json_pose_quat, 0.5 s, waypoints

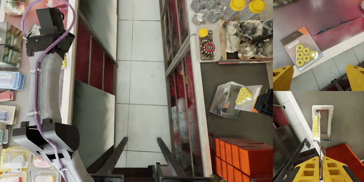R 329 -359 208, 11 1 -99, -34 -94 -5, 2. L 557 341 105, 30 49 -81, 90 -42 8, 82. Camera 306 -2 697, 13 4 -99, 1 -100 -4
{"right": {"position": [0.329, -0.359, 0.208], "rotation": [0.014, -0.984, 0.171, -0.055], "gripper": 0.002}, "left": {"position": [0.557, 0.341, 0.105], "rotation": [0.130, -0.797, -0.522, -0.275], "gripper": 0.082}}

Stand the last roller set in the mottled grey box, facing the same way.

{"right": {"position": [0.325, -0.372, 0.207], "rotation": [-0.012, -0.982, 0.184, -0.043], "gripper": 0.000}, "left": {"position": [0.538, 0.351, 0.072], "rotation": [0.161, -0.801, -0.529, -0.229], "gripper": 0.083}}
